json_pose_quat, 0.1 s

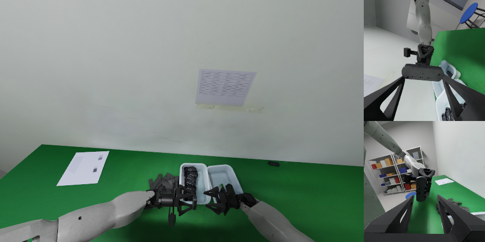R 364 -73 307, 2 99 15, 98 1 -21, 54. L 359 1 301, -1 -100 0, -36 1 -93, 83. Base. Camera 155 60 985, 76 -1 -65, 0 -100 2
{"right": {"position": [0.364, -0.073, 0.307], "rotation": [0.584, -0.514, -0.404, -0.482], "gripper": 0.054}, "left": {"position": [0.359, 0.001, 0.301], "rotation": [0.135, 0.125, -0.697, 0.694], "gripper": 0.083}, "base": [0.000, 0.000, 0.000]}

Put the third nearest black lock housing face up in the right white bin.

{"right": {"rotation": [0.583, -0.514, -0.404, -0.482], "gripper": 0.055}, "left": {"position": [0.370, 0.003, 0.309], "rotation": [0.125, 0.122, -0.696, 0.697], "gripper": 0.077}}
